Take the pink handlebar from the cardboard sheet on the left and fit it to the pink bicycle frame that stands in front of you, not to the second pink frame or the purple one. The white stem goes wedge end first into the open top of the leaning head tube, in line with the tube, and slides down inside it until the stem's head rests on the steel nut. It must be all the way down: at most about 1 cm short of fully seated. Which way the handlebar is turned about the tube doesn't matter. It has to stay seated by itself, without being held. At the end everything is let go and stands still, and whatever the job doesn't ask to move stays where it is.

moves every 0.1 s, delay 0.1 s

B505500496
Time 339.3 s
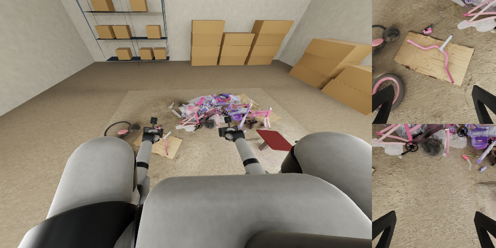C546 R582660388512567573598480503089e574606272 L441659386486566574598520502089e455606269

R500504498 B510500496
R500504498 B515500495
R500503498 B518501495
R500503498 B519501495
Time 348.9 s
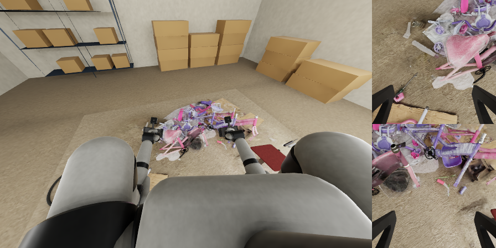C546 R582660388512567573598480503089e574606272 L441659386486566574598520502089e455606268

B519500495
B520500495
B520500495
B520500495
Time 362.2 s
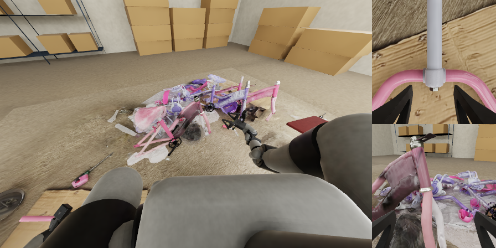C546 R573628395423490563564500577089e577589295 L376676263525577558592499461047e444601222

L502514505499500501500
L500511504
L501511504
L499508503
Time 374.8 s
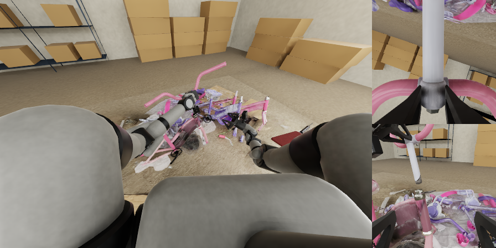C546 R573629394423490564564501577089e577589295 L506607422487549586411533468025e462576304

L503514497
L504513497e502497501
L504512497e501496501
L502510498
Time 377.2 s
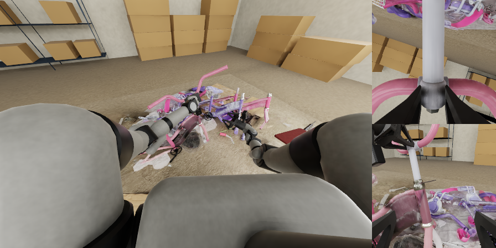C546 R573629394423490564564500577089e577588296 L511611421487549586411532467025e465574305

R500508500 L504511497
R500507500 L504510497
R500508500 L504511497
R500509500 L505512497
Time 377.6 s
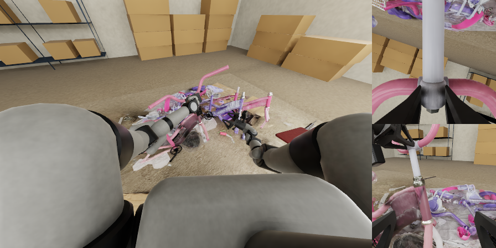C546 R573629394423490564564500577089e577589296 L511611421487549586411532468025e465574305

R500510500 L505513497
R500507500 L504510497
R500507500 L504510497
R500507500 L504510497
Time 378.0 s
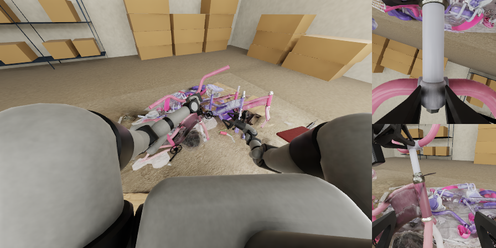C546 R573629394423490564564501577089e577589296 L512611421487549586411532468025e466574305

R500509500 L505511498
R500510500 L505512498
R500507500 L504510498
R499507500 L504511497
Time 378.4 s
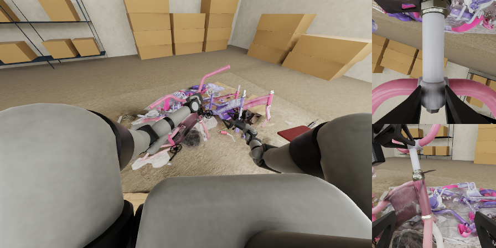C546 R573629395423490564564500577089e577588296 L513610421487550586411532468025e466574306

R500508500 L504511497
R500509500 L504512497
R500510500 L504512498
R500507500 L504510498
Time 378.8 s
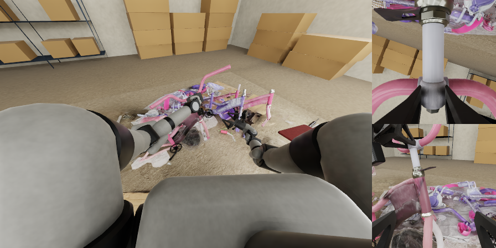C546 R573629395423490563564500577089e577588296 L514610421487550586411532468025e467574306

R500507500 L504511498
R500508500 L504511498
R500509500 L504512497
R500510500 L504512497
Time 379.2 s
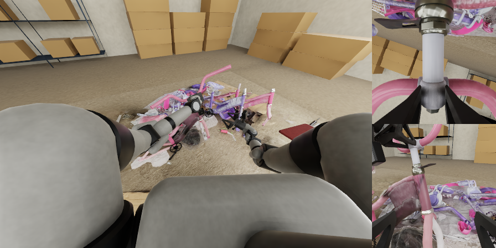C546 R573629395423490563564500577089e577588296 L515610421487550586411532468025e467574306

R500507500 L503509498
R500507500 L504509498
R500508500 L504510498
R500509500 L504512498
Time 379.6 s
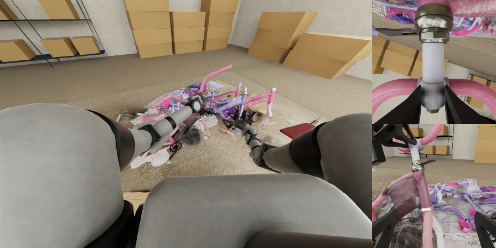C546 R573629395423490563564500577089e577588296 L516609420487550586411532468025e468574306

R500510500 L504513497
R500507500 L503510498
R500507500 L503510498
R500508500 L504510498
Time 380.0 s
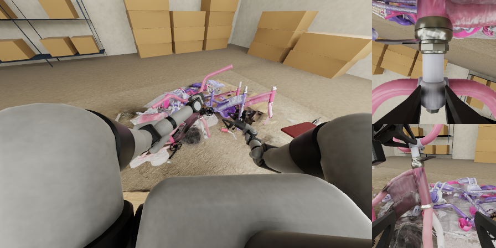C546 R573629395423490563564500577089e577589296 L517609420487550586411532468025e468574306

R500509500 L504512498
R500510500 L504512498
R500507500 L503510498
R500504500 L503510498
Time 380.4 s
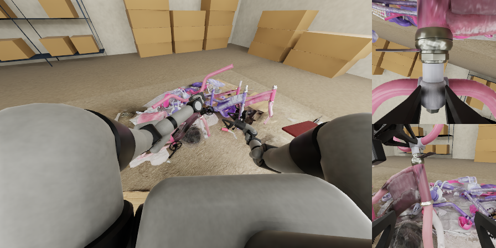C546 R573629395423490563564500577089e577588296 L518609420487550586411533468025e469573306

L504510498
L504511498
L504512497
L504511497
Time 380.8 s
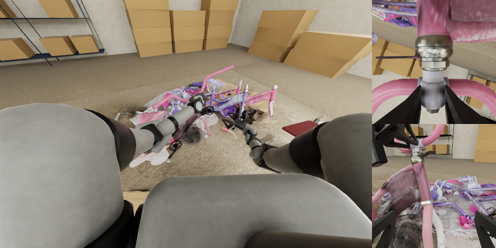C546 R573629395423490563564500577089e577588296 L518610421486549586411532467025e470574306

L503510497
L503508497
L502507497
L502507497e499498501
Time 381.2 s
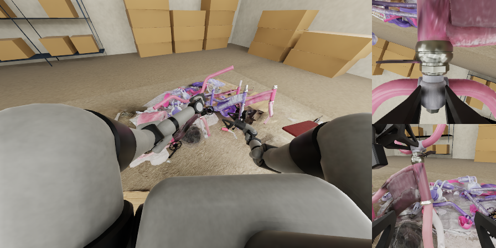C546 R573629395423490563564500577089e577588296 L519611420487550586411532467025e471574306

L502507497e499498501
L501504498
L500503499
L500503499
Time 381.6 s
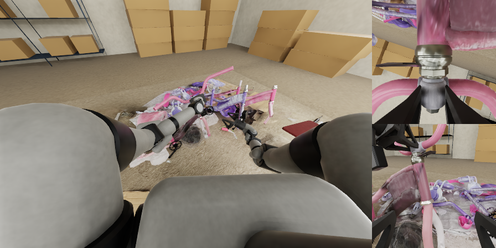C546 R573629395423490563564500577089e577588296 L519612420486550586411532467025e471573307

L500502499499500500518
L500503499500500500518
L500502499500500500516
L497509498
L496510498
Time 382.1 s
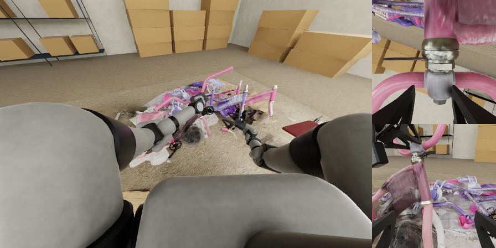C546 R573629395423490563564500577089e577588296 L520610420488549586411533469041e470573307

L497510498
L497507498
L499502493499500500507
L499498487499500500507
L499492483499499500512
L497489483499499501509
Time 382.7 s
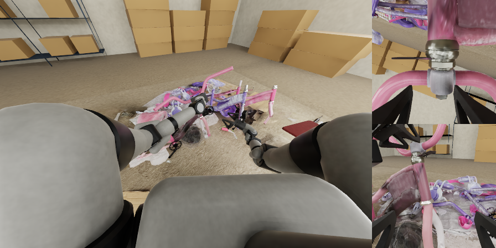C546 R573629395423490563564500577089e577588296 L522608417489549586411533469048e468573306

L497484481500499501512
L495481479500498501509
L496478478499498500513
L497476478499499500509
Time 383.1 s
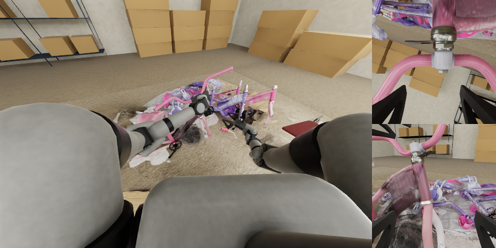C546 R573629395423490563564500577089e577588296 L523601408488550586411533469063e461574304

L495487487500499501505
L494496497
L493503501
L494502501
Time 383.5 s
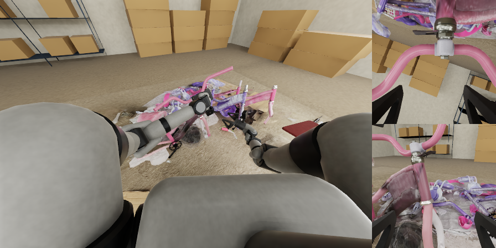C546 R573629395423490563564500577089e577588296 L524595403489550586411534469069e458573303

L495502501
L496501501
L498500501
L498500501
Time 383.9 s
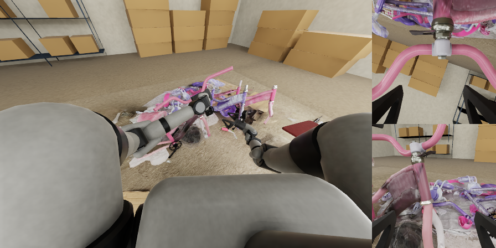C546 R573629395423490563564500577089e577588296 L523596403488550586411533468069e457573303

hold
hold
hold
hold
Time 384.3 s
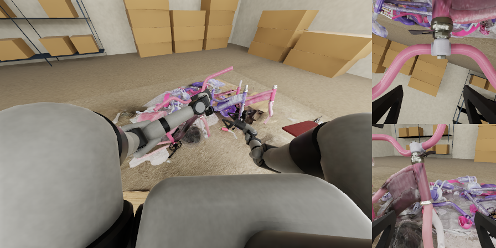C546 R573629395423490563564500577089e577588296 L523596404488550586411533468069e457573303

hold
hold
hold
hold
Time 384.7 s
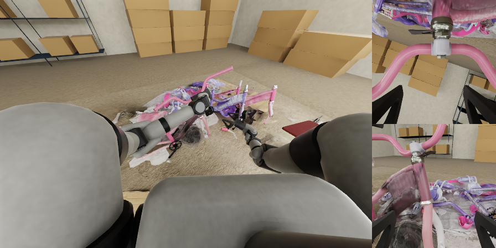C546 R573629395423490563564500577089e577588296 L523596404488550586411533468069e457573303

hold
hold
hold
hold
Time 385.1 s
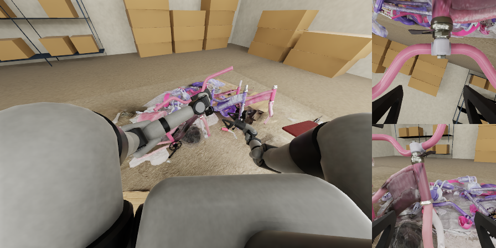C546 R573629395423490563564500577089e577588296 L523596404488550586411533468069e457573303

done
